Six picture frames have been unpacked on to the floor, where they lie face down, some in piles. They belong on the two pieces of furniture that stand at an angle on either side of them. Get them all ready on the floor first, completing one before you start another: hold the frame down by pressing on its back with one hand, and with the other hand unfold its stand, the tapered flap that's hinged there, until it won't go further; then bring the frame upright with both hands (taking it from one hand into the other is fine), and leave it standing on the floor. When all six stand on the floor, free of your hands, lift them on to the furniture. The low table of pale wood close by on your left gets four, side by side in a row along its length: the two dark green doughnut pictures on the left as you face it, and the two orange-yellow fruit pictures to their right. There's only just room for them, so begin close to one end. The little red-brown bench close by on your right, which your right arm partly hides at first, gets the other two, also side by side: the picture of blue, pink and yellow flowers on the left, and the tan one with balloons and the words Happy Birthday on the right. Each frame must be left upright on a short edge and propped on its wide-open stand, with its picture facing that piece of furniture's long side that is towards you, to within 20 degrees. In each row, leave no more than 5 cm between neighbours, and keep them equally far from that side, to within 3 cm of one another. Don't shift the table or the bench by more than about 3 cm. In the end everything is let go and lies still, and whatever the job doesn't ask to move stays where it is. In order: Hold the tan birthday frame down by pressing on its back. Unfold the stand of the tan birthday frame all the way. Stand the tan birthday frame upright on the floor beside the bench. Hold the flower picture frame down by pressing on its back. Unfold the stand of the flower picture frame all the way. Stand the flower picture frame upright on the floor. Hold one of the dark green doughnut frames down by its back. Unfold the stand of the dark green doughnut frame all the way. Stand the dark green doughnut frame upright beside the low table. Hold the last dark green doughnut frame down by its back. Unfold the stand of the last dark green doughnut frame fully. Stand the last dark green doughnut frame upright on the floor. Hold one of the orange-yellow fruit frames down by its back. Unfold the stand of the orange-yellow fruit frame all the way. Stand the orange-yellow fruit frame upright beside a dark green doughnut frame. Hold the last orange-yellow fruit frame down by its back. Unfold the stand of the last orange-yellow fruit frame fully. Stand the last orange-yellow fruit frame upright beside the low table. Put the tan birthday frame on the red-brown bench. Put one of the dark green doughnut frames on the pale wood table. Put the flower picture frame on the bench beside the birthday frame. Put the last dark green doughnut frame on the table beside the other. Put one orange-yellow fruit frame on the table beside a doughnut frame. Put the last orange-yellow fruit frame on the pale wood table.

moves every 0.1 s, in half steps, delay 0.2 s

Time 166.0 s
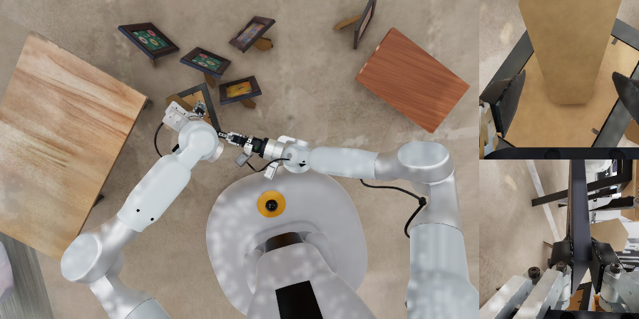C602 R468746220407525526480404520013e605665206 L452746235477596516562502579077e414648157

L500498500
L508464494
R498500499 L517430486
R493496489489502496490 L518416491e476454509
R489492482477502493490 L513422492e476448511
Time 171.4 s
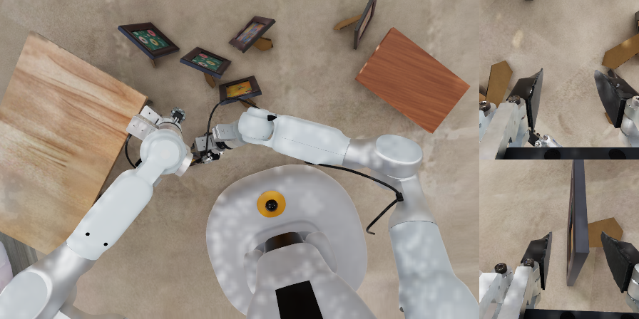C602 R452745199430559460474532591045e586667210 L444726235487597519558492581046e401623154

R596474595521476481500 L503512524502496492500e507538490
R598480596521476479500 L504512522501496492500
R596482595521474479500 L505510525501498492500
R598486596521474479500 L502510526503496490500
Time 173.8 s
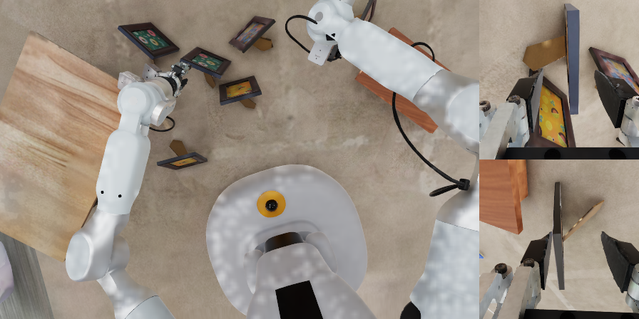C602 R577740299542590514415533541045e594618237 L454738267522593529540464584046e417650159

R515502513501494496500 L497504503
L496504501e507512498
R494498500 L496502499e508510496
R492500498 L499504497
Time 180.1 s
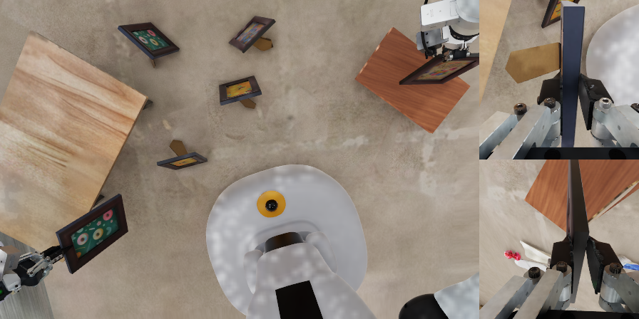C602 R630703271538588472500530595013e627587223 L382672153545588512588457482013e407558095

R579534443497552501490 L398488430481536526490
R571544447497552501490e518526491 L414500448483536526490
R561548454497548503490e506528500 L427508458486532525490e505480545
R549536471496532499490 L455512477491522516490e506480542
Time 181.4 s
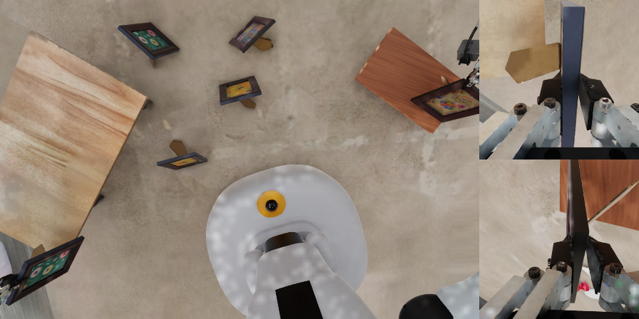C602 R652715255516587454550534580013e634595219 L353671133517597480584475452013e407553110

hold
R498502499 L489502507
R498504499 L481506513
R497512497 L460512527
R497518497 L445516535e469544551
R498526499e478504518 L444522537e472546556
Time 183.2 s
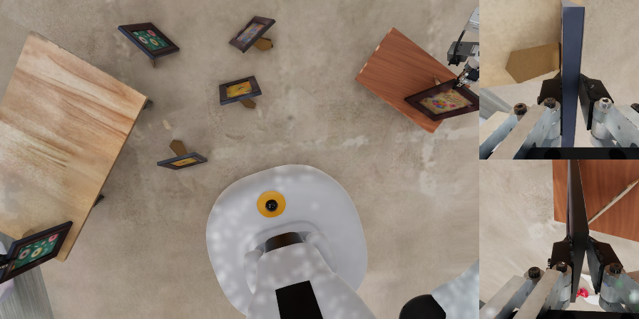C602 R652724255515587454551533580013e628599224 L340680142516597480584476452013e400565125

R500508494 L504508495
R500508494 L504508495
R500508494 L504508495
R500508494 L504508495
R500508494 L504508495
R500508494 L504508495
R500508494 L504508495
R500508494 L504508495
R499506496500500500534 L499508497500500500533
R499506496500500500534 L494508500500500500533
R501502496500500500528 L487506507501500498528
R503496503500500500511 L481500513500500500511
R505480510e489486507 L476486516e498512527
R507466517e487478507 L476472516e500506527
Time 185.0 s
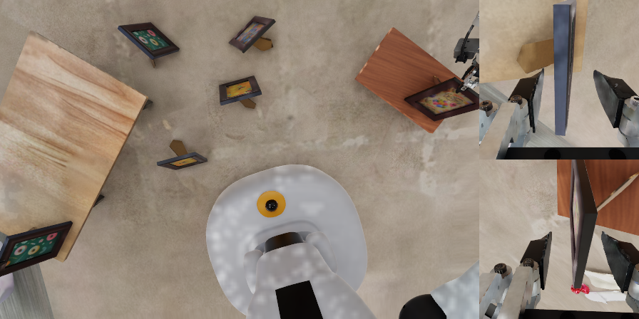C602 R653717257515587452550535579045e626595225 L334673145517596479584475452044e399568131

R399486540516476509500 L491480503503502503500
R379510537520470510500 L497498501505502504500e509482505
R363520530519466512500 L502508494503502503500e510482507
R365522529520466510500e482472505 L502508488499502504500
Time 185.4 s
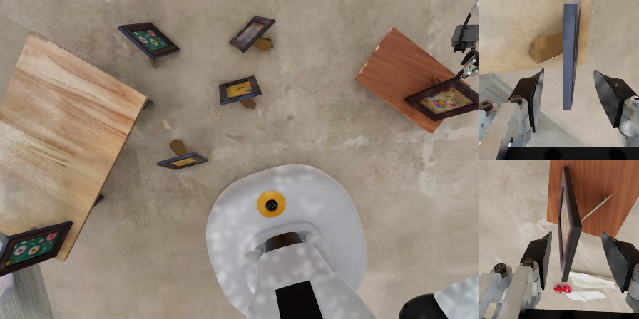C602 R641711266518591464539527588045e625586224 L330664148514597481584478451044e400566131

R365522529520466510500 L500508494501502503500
R366524527519466512500 L499504496501504503500
R368526525519468512500 L495502494503504503500
R369528524518468510500 L497502495
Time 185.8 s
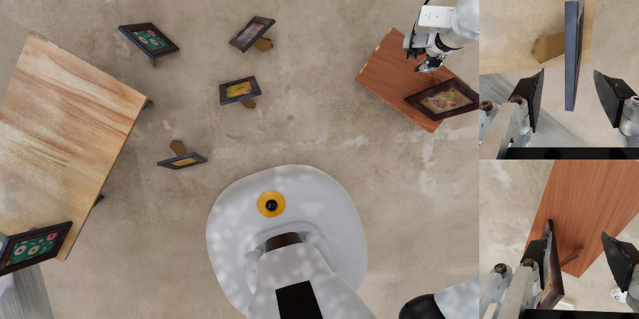C602 R615716272517597482515516598045e622581225 L330665147511598482584481449044e402563132

R369530522518466510500 L495502494503502503500
R369530524518466510500 L494502494e506490506
R369530522518468510500 L495500494501502503500e507490511
R369530522518466508500 L490498493501502504500
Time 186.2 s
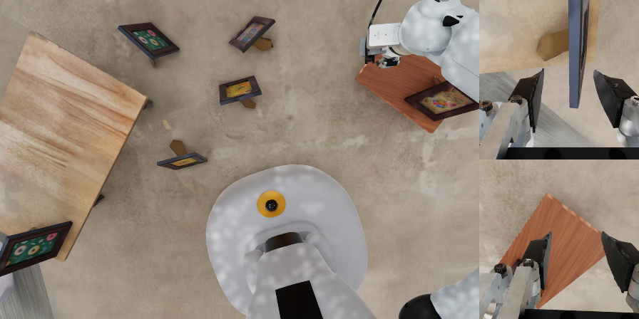C602 R589722279512599500492501600045e616582228 L329666146509598483583484447044e402562131

R370532520518466510500 L491498495501502503500
R368532519520466510500 L491496495503502503500
R370534520520468510500 L489494496503502505500
R368534519518468510500 L489494496
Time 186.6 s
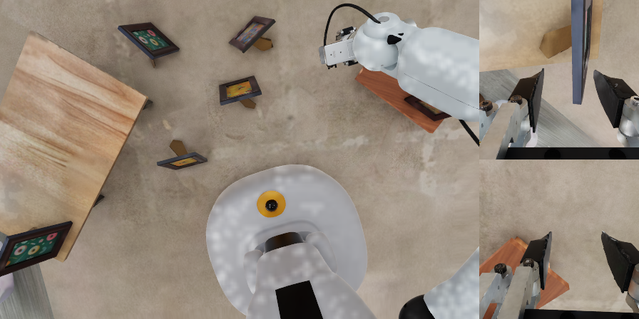C602 R563728285503599516469486594045e606587233 L327665146506599484582486445044e403560132

R371534522518468508500 L488492498501504503500
R373534525520468509500 L484490499503504503500
R376534522518468508500e444556512 L484490499
R382534521517470507500e447560508 L482490496503500503500e501500509
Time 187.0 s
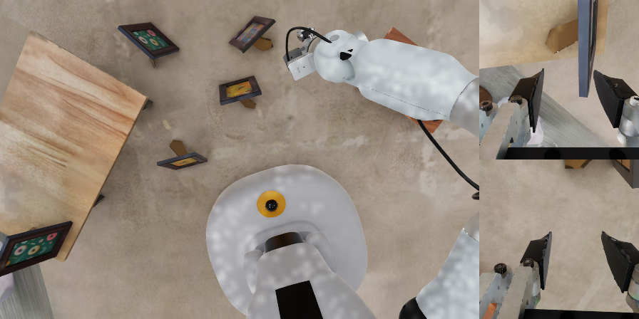C602 R537735290491595530450470581045e594594238 L325663145503599485581489443044e403560131

R411524516512480508500 L488492498e503498511
R442516511509488505500 L489492494499502502500
R476506509506494502500 L494498498
R490500505
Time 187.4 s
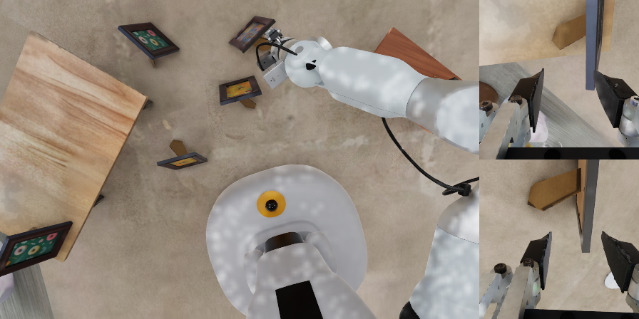C602 R516741293480591537438459568045e584603239 L322661145501599487581491442044e404560132

R498498506
R500498506
R500496506
R498496506
R498496506
R499498504
hold
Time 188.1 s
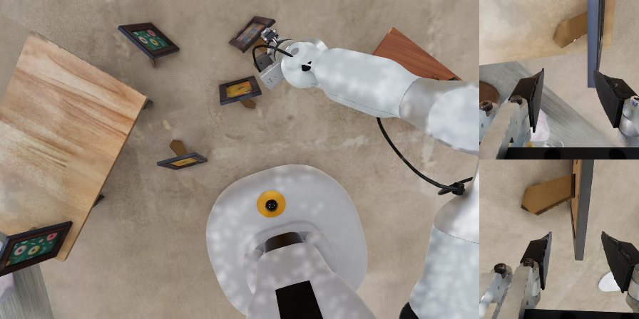C602 R514741294479590538437458566045e583604239 L322661145501599487581491442044e403560132

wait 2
R494504505
R492510506500502500500
R483526507498504499500
R478540510498506499500
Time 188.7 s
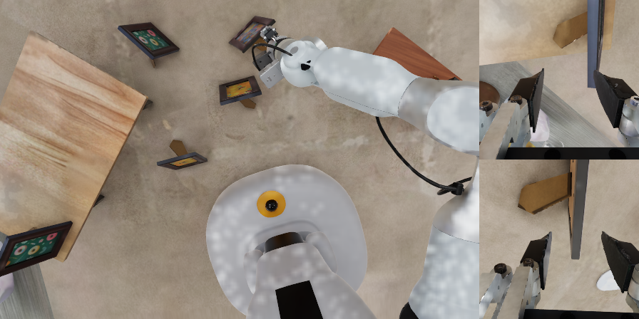C602 R514741295479590538438457566045e582605239 L322661145501599487581491442044e403560132

R479548512
R484550512
R492546512
R493542510e492550491
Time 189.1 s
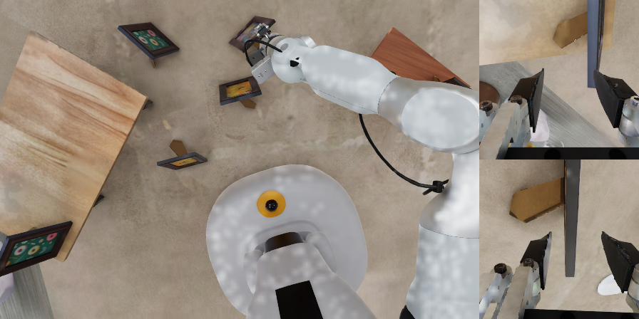C602 R509748298480590539439457567045e577612239 L322661145501599487581491442044e403560132

R498532506e501542492
R498524499
R503512499
R501506496
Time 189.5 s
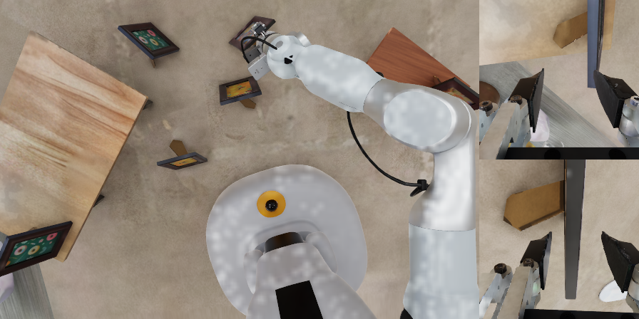C602 R508754301480590539439458567045e574619238 L322661145501599487581491442044e403560132

R501504496
R501504496
R501504496
R501502496
hold
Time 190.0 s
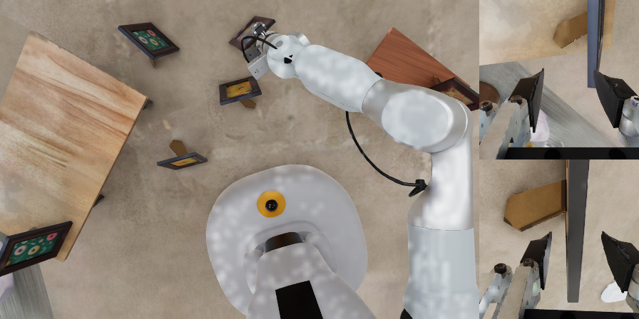C602 R508755301480590539439458567045e574620238 L322661145501599487581491442044e403560132

hold
R501500498500502500460
R501500498500502500460
R501500498500500500465
R502500501500500500484
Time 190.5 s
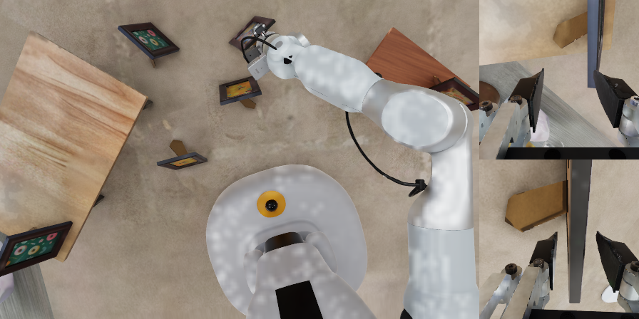C602 R508755300481590539439458568025e574620238 L322661145501599487581491442044e403560132

R506486502500496500488
R511472504500490500488
R536456507503472499488e555460507
R558446510503456497490e572446506
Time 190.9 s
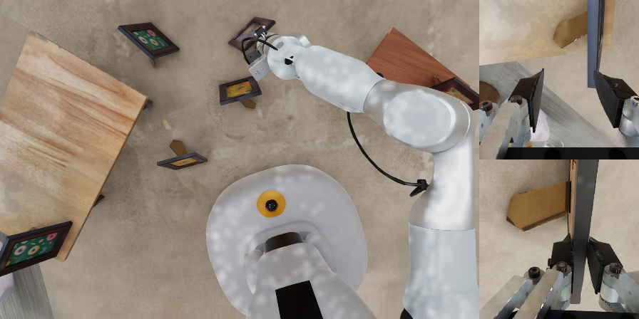C602 R508755299479591537438459567013e576619238 L322661145501599487581491442044e403560132

R584446508503452497490
R594444509505450497490
R606444502503450497490
R616444499503450497490
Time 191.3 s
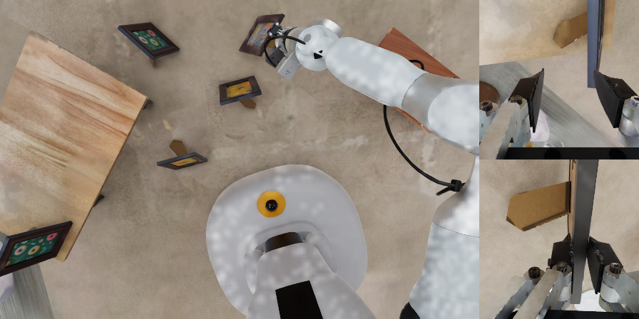C602 R519746298469590530419459542013e588609239 L322661145501599487581491442044e403560132

R619446494503452497490
R623448490503456497490e589460471
R621452484503458497490e588468467
R617452482502462501490
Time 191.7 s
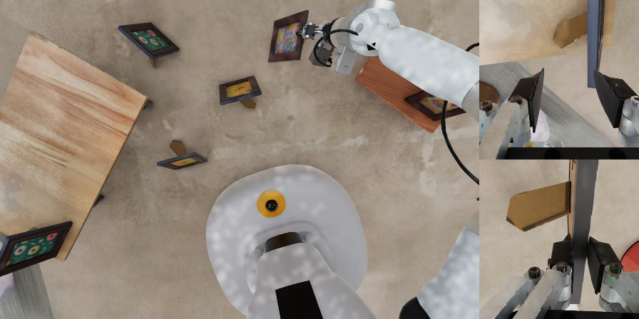C602 R541736295462591517408461507013e603598236 L322661145501599487581491442044e403560132

R613454475500462500490
R617458474503464499490
R616460472503464499490
R616460465501464498490
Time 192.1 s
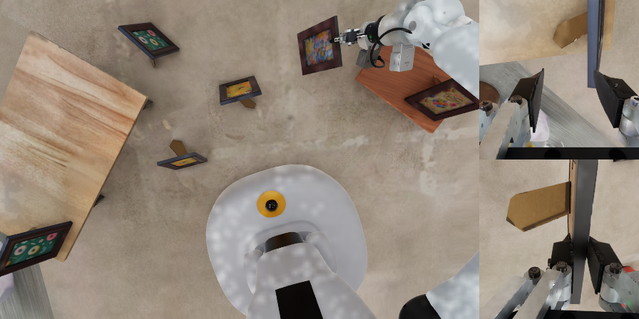C602 R564728289460591505410461478013e617592229 L322661145501599487581491442044e403560132

R615462463501462498490
R613464460501460498490e522464478
R609468455501458496490e514464481
R610470451502456494490
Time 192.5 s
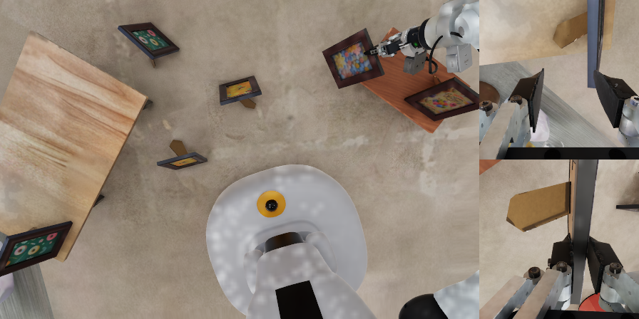C602 R586721279461592492421462452013e626586223 L322661145501599487581491442044e403560132

R595474452501456496490
R584478453501454496490
R553486471501466496490
R528492484501480498490
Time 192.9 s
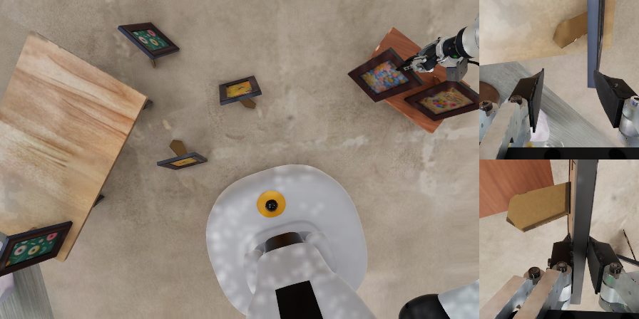C602 R607717268468593480440464428013e629581220 L322661145501599487581491442044e403560132

R509496492500490500490
R503496499
hold
hold
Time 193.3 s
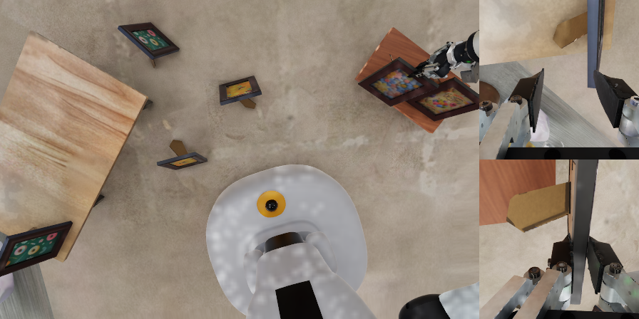C602 R613716264472593476450465421013e629579219 L322661145501599487581491442044e403560132

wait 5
R508504507
R516506516
R535516530
R546522540
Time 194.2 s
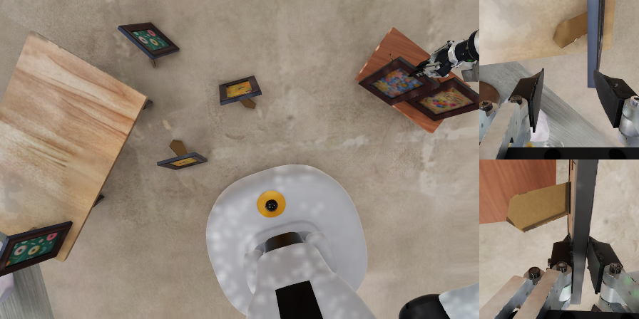C602 R613715265472593476450465421013e629580220 L322661145501599487581491442044e403560132

R551530539
R545536531
R529534515
R517530505
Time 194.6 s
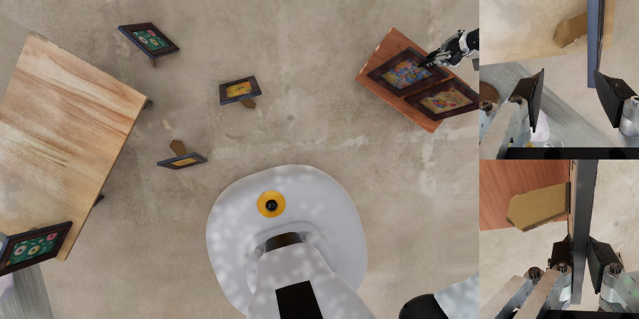C602 R621719272472593476451465420013e626588224 L322661145501599487581491442044e403560132

R505522497
R502518492
R500512494
R499508496
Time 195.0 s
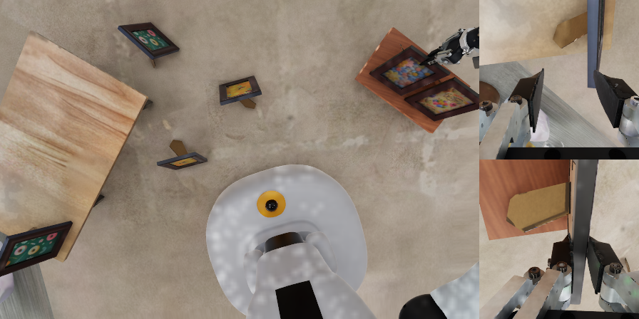C602 R625724273473593476450465420013e625594226 L322661145501599487581491442044e403560132

R499506497
hold
hold
hold
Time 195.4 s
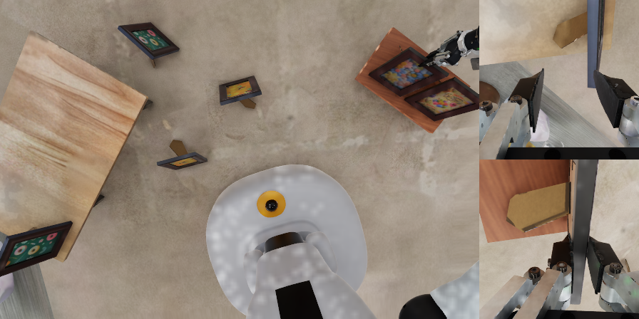C602 R625725272473593476450465420013e625594226 L322661145501599487581491442044e404559132

R500502500500502500534 L516502501508492502500
R502500501500500500534 L530506503513486504500
R503500503500500500528 L558510504524480503500
R505500506500500500511 L575516507532474504500
R504498508 L589518505534472505500
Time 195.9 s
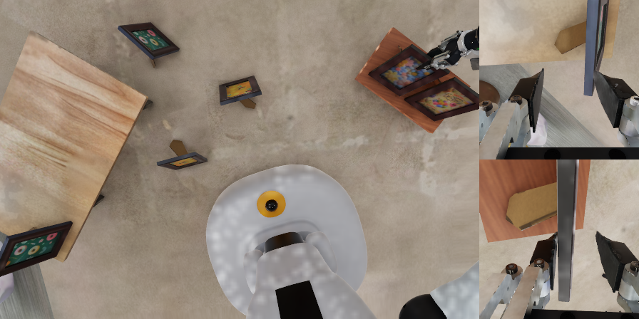C602 R625725273473593476450465421039e625594226 L325662146499600494585498447044e407554127

R504498508 L591520504533472502500
R507484513 L591522512535468503500
R508472513 L586524521537464503500
R513458519 L589526530537462501500
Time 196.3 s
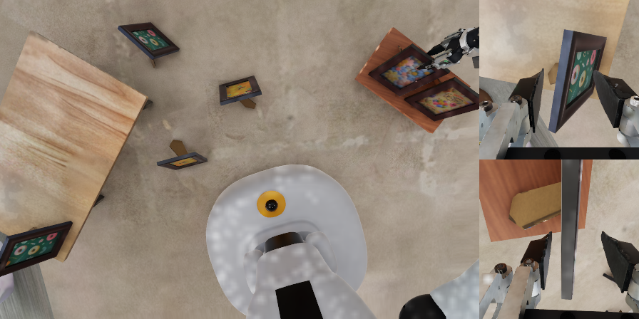C602 R625724274472593476450465421045e625595226 L339664148492598519594514468044e417542112

R516450522 L588528534537460501500e539488422
R518448522 L585530542534458498500e529498429
R516450522 L585528550535456496500
R515452519 L580526559533456496500
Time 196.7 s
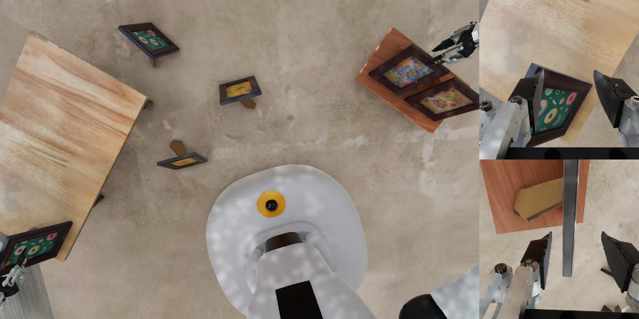C602 R627716276472593476451464421045e625592225 L354669155479589541597522501044e425537098

R515452517501498496500 L583528564530456491500
R514452515 L581526574530456486500
R510450514503496497500 L578522584528456484500
R512454510506496495500 L579520596525456481500
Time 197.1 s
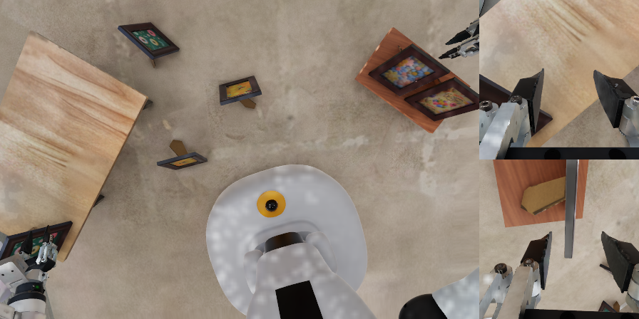C602 R630707279473593476451465420045e625588225 L367674166465579550591515539044e425541089

R508460507505496497500 L578516604522458478500
R507474504503496497500 L575510614519466474500
R507484504504494495500 L570506618517470472500
R505494504504494495500 L559504617513476473500
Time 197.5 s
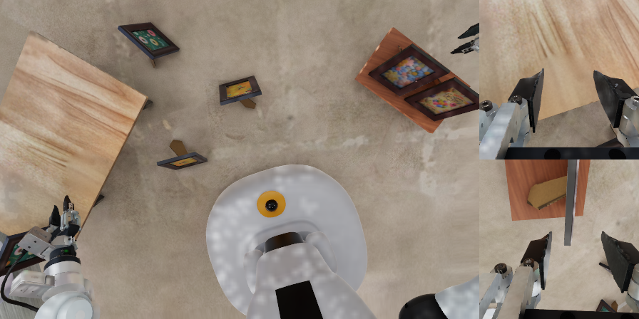C602 R631699281476594478452468418045e625583223 L380678184458576550573495569044e413557086

R501498504503496497500 L550504612508480473500
R501504503501496496500 L540506607506486475500
R504506501501496496500 L536510604505492477500
R504508501503496497500 L530518604503494478500
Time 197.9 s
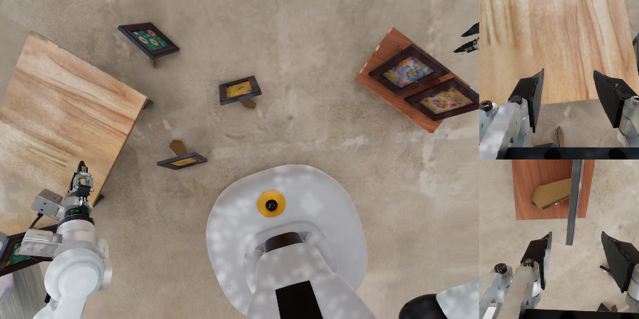C602 R632698282479595479454471416045e625580222 L393681206466581548557477579044e399588091

R504510499503496497500 L533522609501496477500
R504508501501496496500 L530530612500500481500
R503508503501496496500 L528542610497504482500
R505508504501496496500e505504497 L528560603494506486500
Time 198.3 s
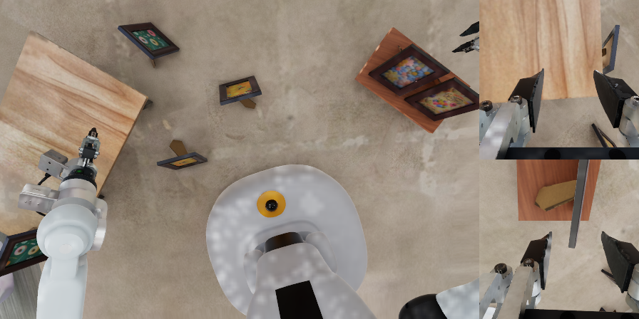C602 R632700282481596480456474414045e625580222 L400686227478586547551469581044e397630105

R506506502501496496500e508504496 L522568601493506489500
R501506504 L523580593492508491500
R503508503503498499500 L520584590494510494500
R505508504 L515592585493510496500
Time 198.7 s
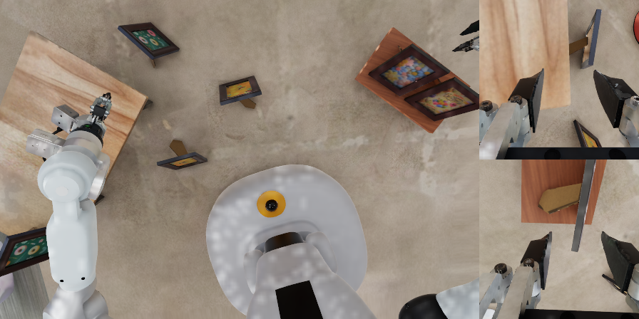C602 R633701283484597481458475413045e626581222 L407699249489589545552467579044e404647127

R503508503501498498500 L515596580491508495500
R503510503501496498500 L510602574492508498500e537506587
R503510505 L507604571494508500500e539500588
R505510506501498496500 L503604564491508503500
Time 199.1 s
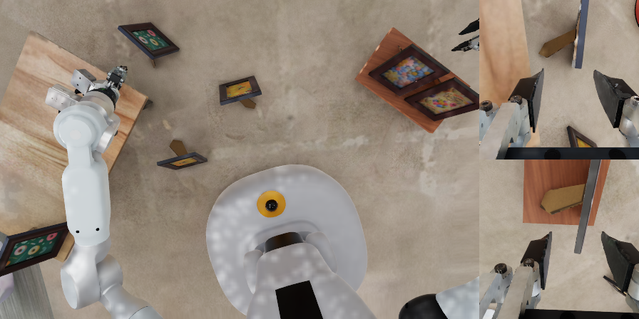C602 R633703283484597481459476412045e625582223 L412717267496591542557468576044e412653145

R505510506 L504600560491508501500
R503508503 L499572542494506500500
R504506501 L491548522
L488520511e505484523
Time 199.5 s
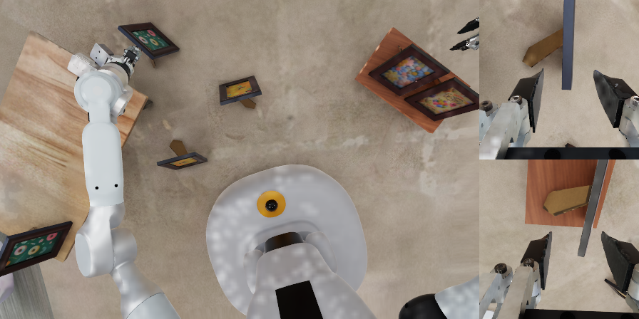C602 R634705284486597482460478411045e625583223 L415736281499592538562471572044e421653162

L497506503e495486509
L492500499
L494500498
L496498499
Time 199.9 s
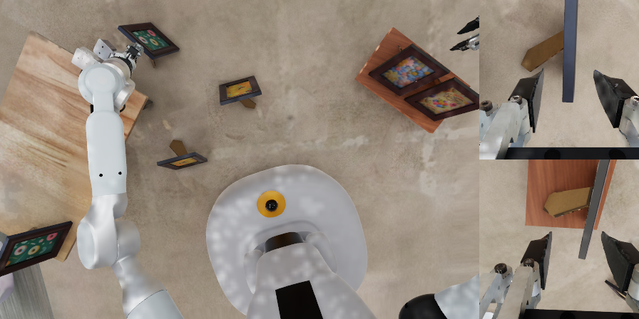C602 R634705284486597482459478411045e625583224 L414741283499593537562472573044e424651167

hold
hold
hold
hold
